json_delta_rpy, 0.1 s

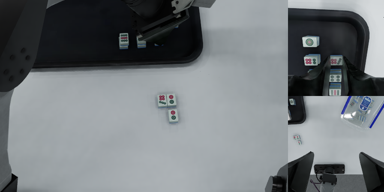R 271 -275 314, 49 0 -87, -1 -100 0, 87. L 347 -43 34, 5 -56 -83, -100 -9 0, 22. Camera -114 -1 717, 43 -1 -90, 0 -100 1

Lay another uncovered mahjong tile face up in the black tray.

{"left": {"grip": 0.13}}
